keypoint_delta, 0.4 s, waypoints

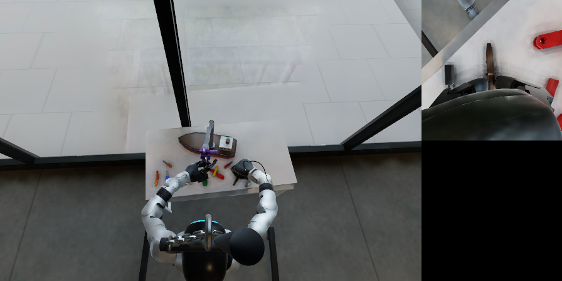R 161 1085 302, -13 97 -22, -81 3 58, 10, tips -28 78 129, -22 89 127, -57 44 58. L 2 934 303, 81 -55 19, 23 62 75, 18, tips 22 65 120, 22 86 124, 50 34 46. Camera 1100, 1 91 42, 100 -1 0

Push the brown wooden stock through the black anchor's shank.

R500500500492500506508500494i500501500 L497491489495485482510516503t500500500i500500500
